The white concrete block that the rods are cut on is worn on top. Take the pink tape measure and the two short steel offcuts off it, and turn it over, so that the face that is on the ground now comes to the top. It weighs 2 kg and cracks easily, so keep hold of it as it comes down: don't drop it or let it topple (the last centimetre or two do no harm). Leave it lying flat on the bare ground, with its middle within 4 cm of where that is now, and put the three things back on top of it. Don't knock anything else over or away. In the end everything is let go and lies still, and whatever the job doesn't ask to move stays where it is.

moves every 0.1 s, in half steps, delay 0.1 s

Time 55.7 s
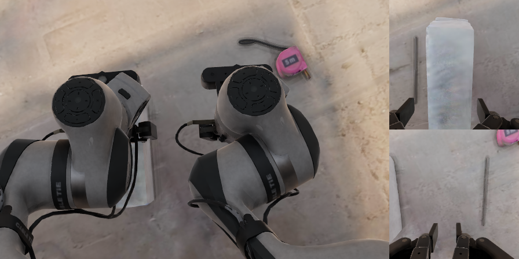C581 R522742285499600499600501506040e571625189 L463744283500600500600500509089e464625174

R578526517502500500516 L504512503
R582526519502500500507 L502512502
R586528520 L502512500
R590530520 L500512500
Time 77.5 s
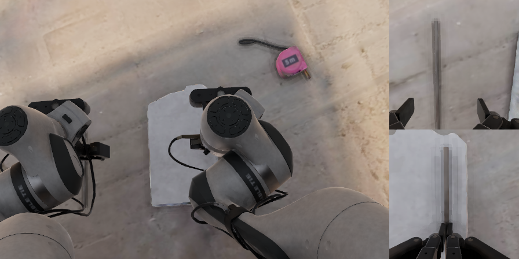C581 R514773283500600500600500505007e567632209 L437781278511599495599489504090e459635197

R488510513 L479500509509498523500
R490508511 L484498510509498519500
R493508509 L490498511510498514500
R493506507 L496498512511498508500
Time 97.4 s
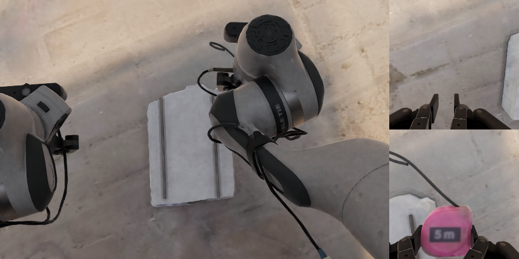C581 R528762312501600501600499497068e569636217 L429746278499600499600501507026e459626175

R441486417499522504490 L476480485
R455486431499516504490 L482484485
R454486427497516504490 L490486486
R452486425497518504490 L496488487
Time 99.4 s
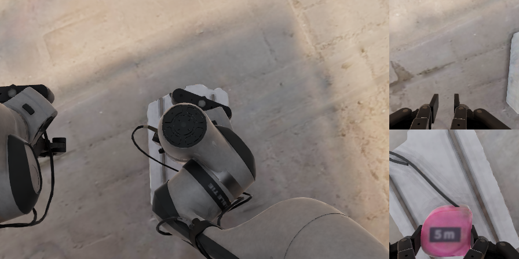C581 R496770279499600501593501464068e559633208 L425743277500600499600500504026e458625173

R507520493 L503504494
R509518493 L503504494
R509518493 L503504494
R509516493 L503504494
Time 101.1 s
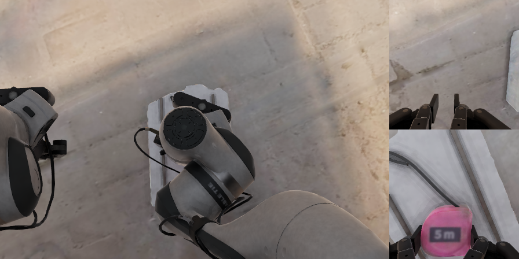C581 R496775279499600501593501464068e558635211 L425743276500600499600500504026e458625172

R505496495
R505496495
R505496497
R502496498
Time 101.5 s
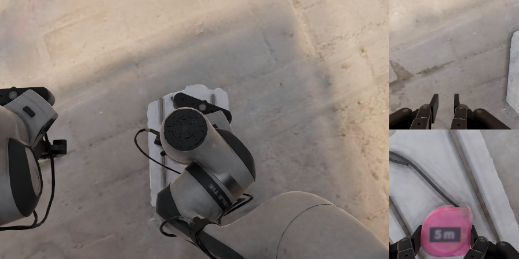C581 R496775278500600501593501464068e558635211 L425743276500600499600500504026e458625172

hold
hold
hold
hold
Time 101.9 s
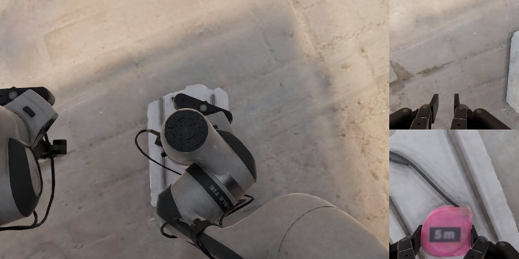C581 R497774278500600501593501464068e559635210 L425743276500600499600500504026e458625172

hold
R500502502498500500522
R500502502498500500522
R500502502498500500522
R500502502498500500515
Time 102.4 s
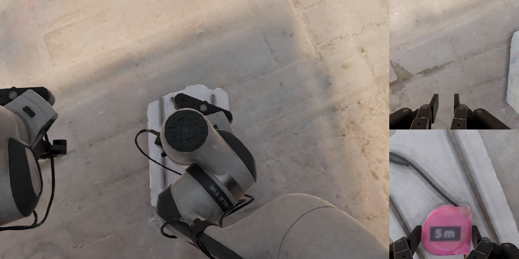C581 R497774278500600501593501464084e559635210 L425743276500600499600500504026e458625172

R500502502498500500506
hold
hold
hold
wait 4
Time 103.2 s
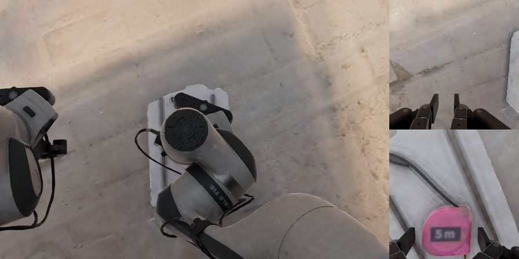C581 R497774279500600501593501464090e559635210 L425743276500600499600500504026e458625172

R498486500
R498470500
R499432494
R500398486
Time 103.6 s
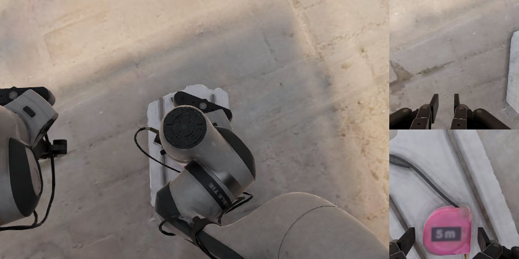C581 R497772279500600500593500463090e560633208 L425743276500600499600500504026e458625172

R502366470
R504346456
R506346444
R511352437
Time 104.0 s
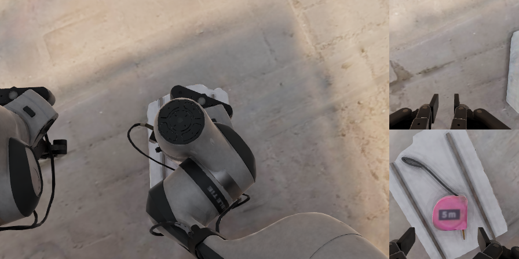C581 R495753276500600499593499462090e563629199 L425743276500600499600500504026e458625172

R512386443
R513416451
R513456465
R511484475
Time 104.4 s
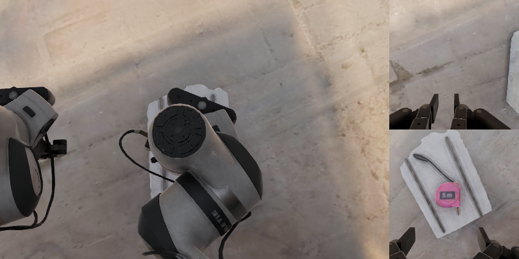C581 R496738271500600500593500462090e567625188 L425743276500600499600500504026e458625172

R509502481
R506506485
R504504488
R501500492
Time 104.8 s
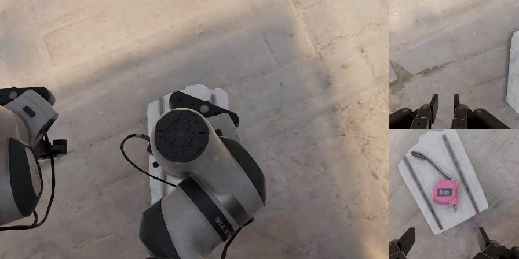C581 R497737269501600499593499463090e568625186 L425743276500600499600500504026e458625172

R501498494
R501498494
R501498494
R501498496
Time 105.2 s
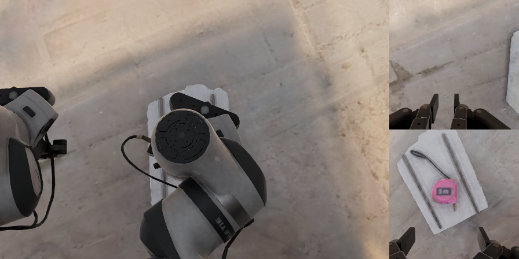C581 R497737269500600499593499463090e568624185 L425743276500600499600500504026e458625172

hold
hold
R496500501
R495502503
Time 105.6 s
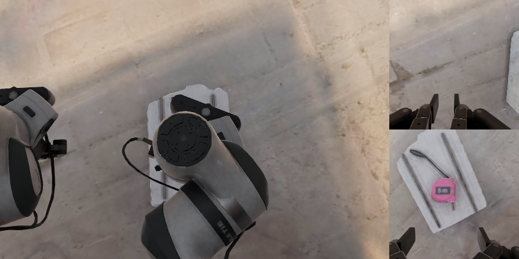C581 R497737268500600499593500464090e569624184 L425743276500600499600500504026e458625172

R495502503
R497502504
R497502504
R495500503
R495500505
R495500505
R495500505
R495500505
R495500505
R497502504
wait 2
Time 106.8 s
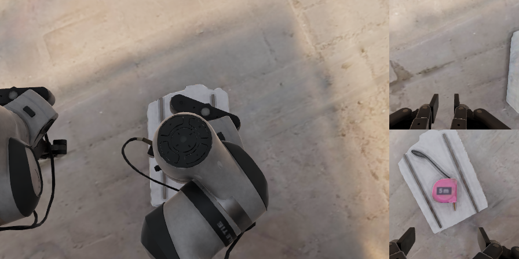C581 R497737268500600500593500464090e569624184 L425743276500600499600500504026e458625172

done
